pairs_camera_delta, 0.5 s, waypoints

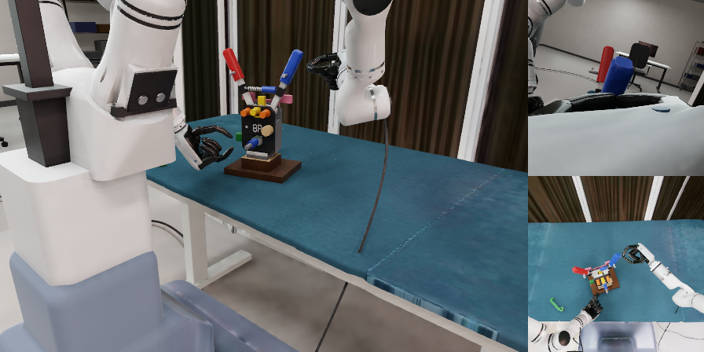R 102 -262 964, -87 -29 41, 50 -54 68, 0, tips -6 103 108, -25 106 143, -24 69 86, -40 74 73, -55 78 62. L -83 -85 1025, 94 -17 30, 2 90 44, 24, tips -13 96 119, 3 119 150, 10 72 83, 28 75 80, 45 79 71. Camera 377, 0 -94 -35

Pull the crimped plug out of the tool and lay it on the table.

R: position x=+0 y=+0 z=+0 rotation rx=+0.0 ry=+0.1 rz=+0.0 thumb thumb_x=+0 thumb_y=+0 thumb_z=+1 index index_x=+0 index_y=-1 index_z=+0 | L: position x=+22 y=+7 z=-6 rotation rx=-4.1 ry=-0.6 rz=+0.0 grip=+8 thumb thumb_x=+0 thumb_y=+0 thumb_z=+0 index index_x=+0 index_y=-1 index_z=+0
